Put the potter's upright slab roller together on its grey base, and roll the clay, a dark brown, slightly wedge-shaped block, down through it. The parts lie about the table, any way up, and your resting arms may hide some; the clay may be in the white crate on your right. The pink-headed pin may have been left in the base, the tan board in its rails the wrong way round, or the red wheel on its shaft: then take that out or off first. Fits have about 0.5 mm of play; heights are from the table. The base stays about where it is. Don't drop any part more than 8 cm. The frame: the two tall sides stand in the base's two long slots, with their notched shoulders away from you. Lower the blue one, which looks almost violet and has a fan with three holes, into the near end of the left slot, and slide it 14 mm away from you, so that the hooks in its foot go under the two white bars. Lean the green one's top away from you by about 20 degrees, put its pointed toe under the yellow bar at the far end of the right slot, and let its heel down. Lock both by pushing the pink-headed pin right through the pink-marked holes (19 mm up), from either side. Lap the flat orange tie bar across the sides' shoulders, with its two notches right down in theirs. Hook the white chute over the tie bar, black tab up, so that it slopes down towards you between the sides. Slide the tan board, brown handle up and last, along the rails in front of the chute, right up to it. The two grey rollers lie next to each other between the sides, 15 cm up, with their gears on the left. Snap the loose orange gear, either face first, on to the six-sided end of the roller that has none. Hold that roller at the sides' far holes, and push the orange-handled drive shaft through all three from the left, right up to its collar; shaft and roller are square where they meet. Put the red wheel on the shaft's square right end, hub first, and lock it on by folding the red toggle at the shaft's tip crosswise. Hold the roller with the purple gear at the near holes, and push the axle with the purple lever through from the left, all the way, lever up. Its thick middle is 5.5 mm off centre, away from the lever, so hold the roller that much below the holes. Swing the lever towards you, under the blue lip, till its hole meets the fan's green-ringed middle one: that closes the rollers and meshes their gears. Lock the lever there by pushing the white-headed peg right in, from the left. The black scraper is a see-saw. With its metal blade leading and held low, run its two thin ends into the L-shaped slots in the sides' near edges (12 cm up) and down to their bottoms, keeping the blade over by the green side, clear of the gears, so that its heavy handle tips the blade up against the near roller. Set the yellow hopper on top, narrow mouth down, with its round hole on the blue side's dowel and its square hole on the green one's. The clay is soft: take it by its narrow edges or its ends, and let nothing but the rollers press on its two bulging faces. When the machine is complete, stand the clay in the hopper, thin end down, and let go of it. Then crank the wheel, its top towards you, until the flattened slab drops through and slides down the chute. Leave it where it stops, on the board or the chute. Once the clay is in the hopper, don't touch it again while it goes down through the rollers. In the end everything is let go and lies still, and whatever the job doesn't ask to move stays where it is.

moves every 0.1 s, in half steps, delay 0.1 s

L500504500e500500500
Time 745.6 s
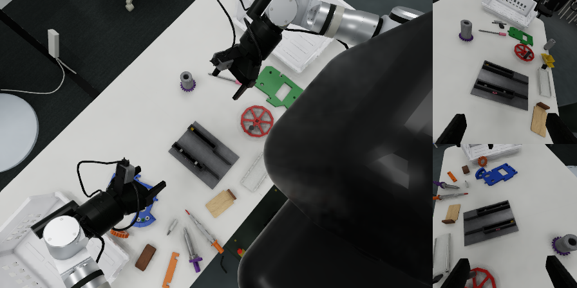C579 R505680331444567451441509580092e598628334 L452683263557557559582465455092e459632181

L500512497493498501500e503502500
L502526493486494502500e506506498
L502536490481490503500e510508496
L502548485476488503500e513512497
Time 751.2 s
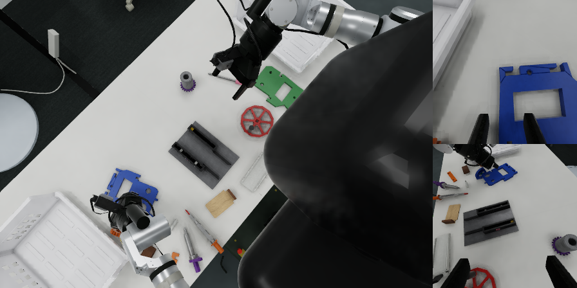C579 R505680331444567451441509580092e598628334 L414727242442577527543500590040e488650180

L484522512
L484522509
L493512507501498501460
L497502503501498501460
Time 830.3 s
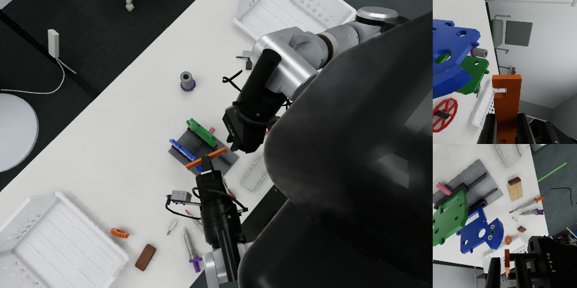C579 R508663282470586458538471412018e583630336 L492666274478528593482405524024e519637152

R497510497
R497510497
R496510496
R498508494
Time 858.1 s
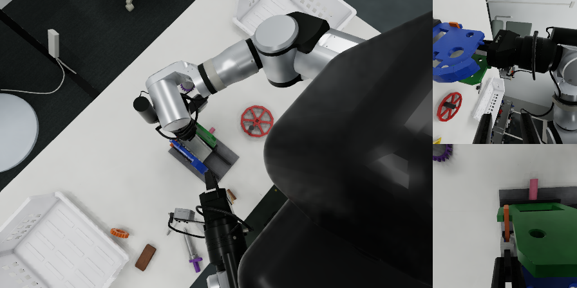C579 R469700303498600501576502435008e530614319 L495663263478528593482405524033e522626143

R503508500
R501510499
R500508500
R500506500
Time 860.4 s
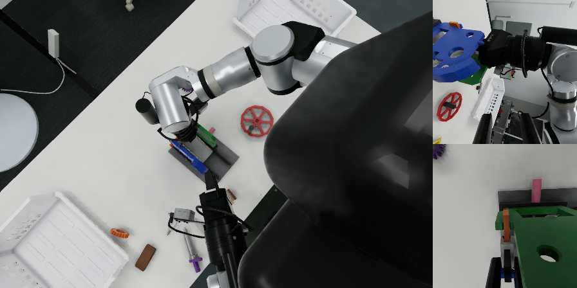C579 R469705303499600501576501435017e530616316 L495663263478528593482405524033e522626143

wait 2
R500470500
R500440500
R496422504
R496422504
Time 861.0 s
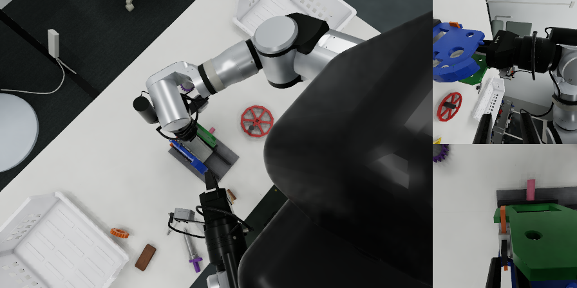C579 R470698302500600500576500435017e530614319 L495663263478528593482405524033e522626143

R496452504
R496482504
hold
hold
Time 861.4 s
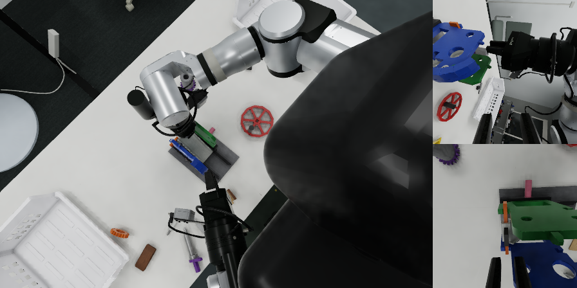C579 R470690303499600500576501435017e531609323 L495663263478528593482405524033e522627143

hold
L501504501499500499500e501502501
L508514509498500491500e495510507
L520526520496502480500e484524515
L532538530493506471500e472534522
L543548539489508464500e463544530
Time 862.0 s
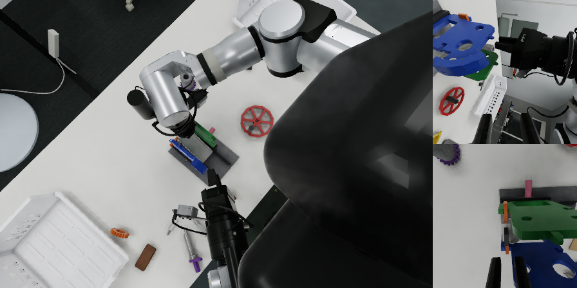C579 R469690303499600500576501435017e531609323 L498667266482533593472408527033e520629145

L556558542484508458500e454550538
L567562542480510456500e446552548
L576566537476514457500e440552556
L582570529468516458500e434550564
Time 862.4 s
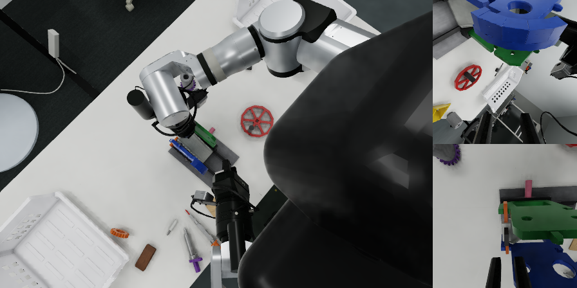C579 R469690303499600500576501435017e531609323 L510681273500549587447426542033e510639154

L581574516460516464500e429544571
L575574500456516472500e427538578
L560574484452516482500e426530582
L542574468447514491500e428520585
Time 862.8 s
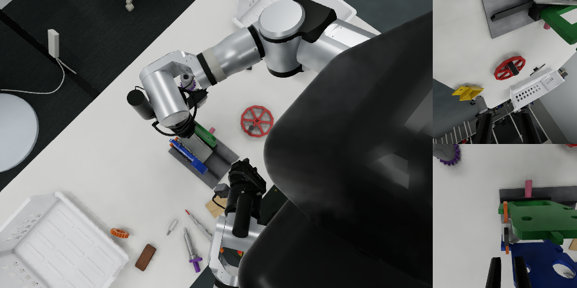C579 R469690303499600500576501435017e531609323 L526697273523571566436460566033e496647168

L517568458448510501500e430512587
L494562451449508508500e433504584
L469556450451504517500e440496580
L449544452456500526500e446490575
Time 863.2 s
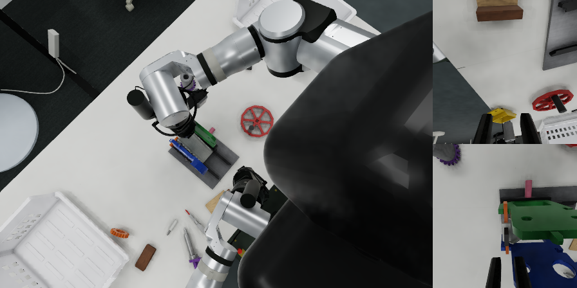C579 R469690303499600500576501435017e531609323 L529712262525591532439489579033e483649184

L442532458463500528500e453486568
L440520465470500527500e461484559
L441512472476498524500e470484548
L453506483482498519500e478488536
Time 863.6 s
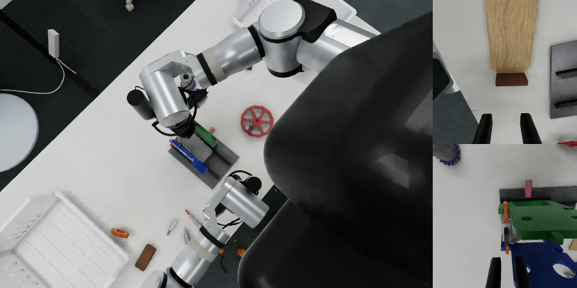C579 R469690303499600500576501435017e531609323 L517718252507600506439500579033e474647196

L471502491491498511500e487492522
L492500499e495496510
hold
hold
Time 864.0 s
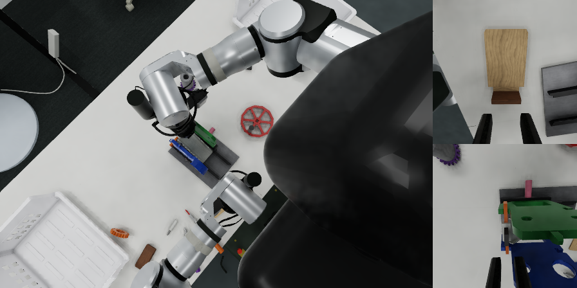C579 R469690303499600500576501435017e531609323 L512719251501600500438500578033e472645200

hold
hold
L499512501499500501531
L499524501500500503531
L501528501501502501518
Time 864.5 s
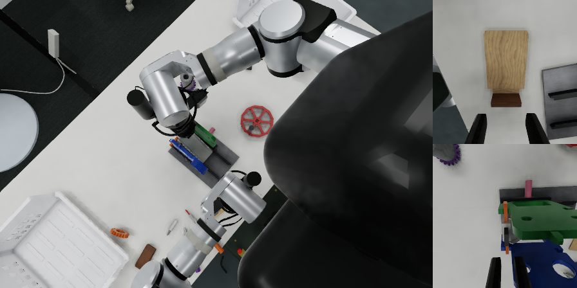C579 R469690303499600500576501435017e531609323 L511721251500600500438500578053e472645201

L503520497
L501520499
L503526500
L503530500
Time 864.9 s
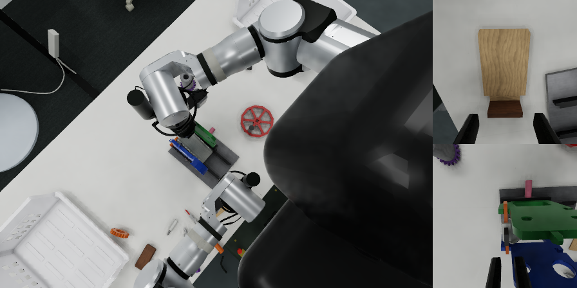C579 R470690303499600500576501435017e531609323 L511725251499600500438500579063e473646201

L503520497
L501518499
L503524500
L503516500500500500460
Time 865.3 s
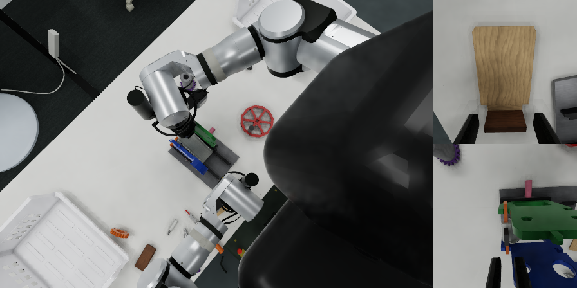C579 R470690303499600500576501435017e531609323 L511731251499600500438500578063e474647201

L504506499500500500460
L503502500500500500460
L503502500500500500460
L503500500500500500460
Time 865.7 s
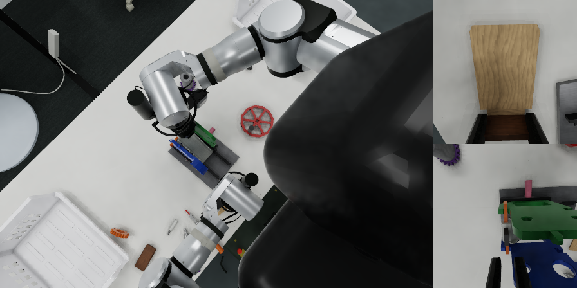C579 R470690303499600500576501435017e531609323 L511731251499600500438500578044e475647201

L501500499500500500460
L503480500
L503458500
L500420503
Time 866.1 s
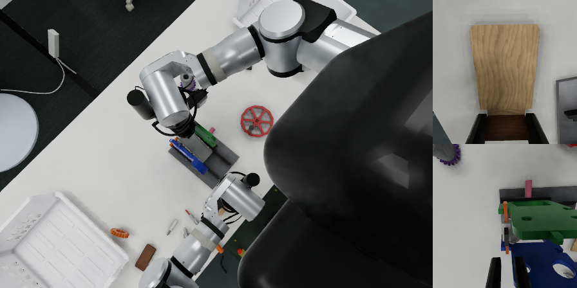C579 R470690303499600500576501435017e531609323 L512729250499600499438500579044e474647201

L496392504
L498430507
L498480507
hold
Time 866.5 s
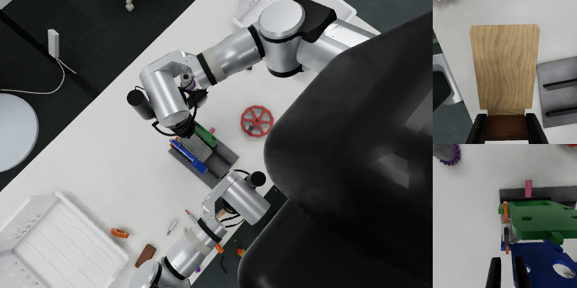C579 R470690303499600500576501435017e531609323 L512714251499600500438500579044e471645201

hold
R512488511e513500515
R539454541496500498500e544498549
R560428570497500500500e572496572
R552438571503502503500e567494561
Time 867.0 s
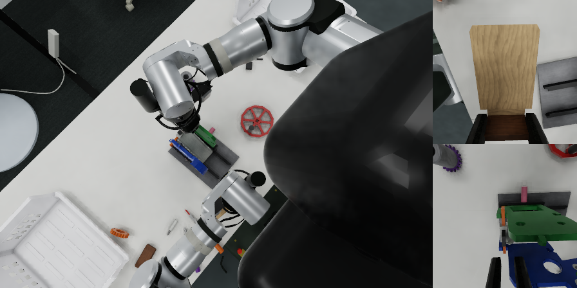C579 R475683307500600499577500436017e535609328 L512714251499600500438500579044e471645201

R526474536e534498529
R508496509
hold
hold
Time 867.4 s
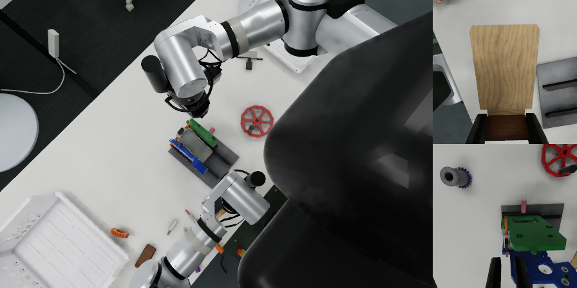C579 R479678314499600500576501435017e542608334 L512714251499600500438500579044e471645201

hold
L501502499499506499490e500500500
L511506498499520499490e504502502
L523514499500536497490e508506506
L536518495500550497490e514508509
L537520494500556497490e516510512
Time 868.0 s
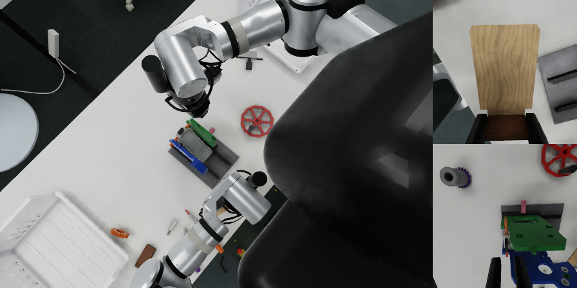C579 R479678314499600500576501435017e543608335 L514716250500600499455501589044e472645202

L540520494500558497490e518510514
L536520495500554497490e516508512
L531516496500544497490e515508511
L520508498500526500490e509504508
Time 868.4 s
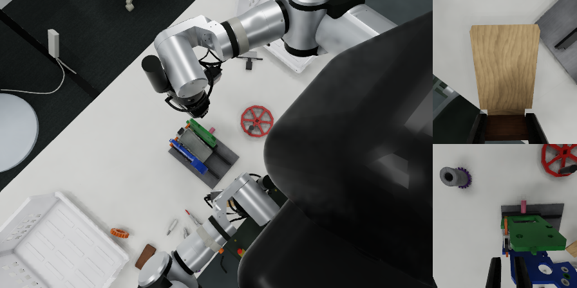C579 R479678314499600500576501435017e543608335 L521720249501600499494501600044e475647204

L510502499500510500490e505502503
L504500499
hold
hold
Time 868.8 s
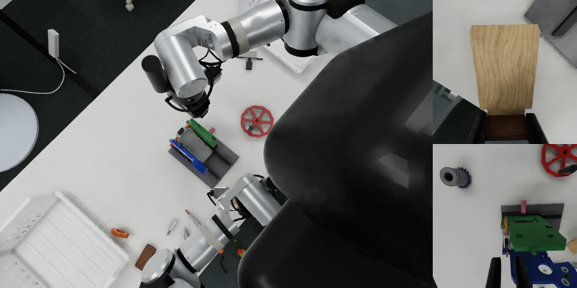C579 R479678314499600500576501435017e543608335 L523720249501600499502501600044e476647205

hold
L503502500500504500490e501500499
L503504503499512499490e503500503
L505508506500522497490e502500506
L505510512500532497490e504500510
L503510513499540499490e505500514
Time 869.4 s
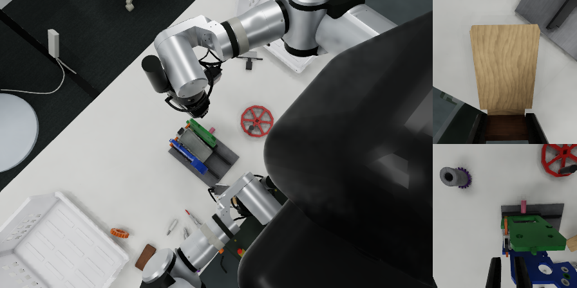C579 R479678314499600500576501435017e543608335 L523722249502600498514502599044e476647206

L506510516500542497490e506500516
L506512519502544496490e506500516
L505512517500544497490e506500516
L503510516501540499490e506500516
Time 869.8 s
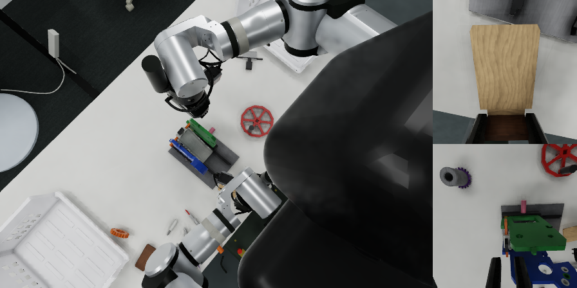C579 R479678314499600500576501435017e543608335 L524724252503600497545501589044e477648209

L503506516501534499490e505500514
L502506511500526497490e505500512
L504504507500516497490e504500507
L501502504e501500504
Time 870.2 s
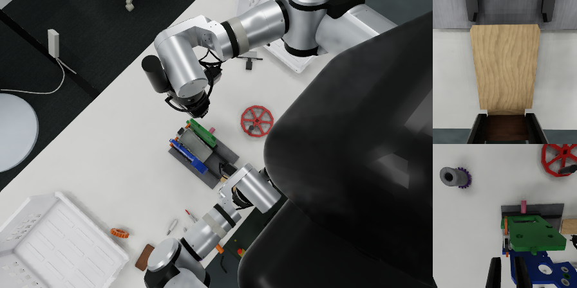C579 R479678314499600500576501435017e543608335 L525726254504600496564501577044e478648211

L501500504
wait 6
L500502500
L500506500
L499508501
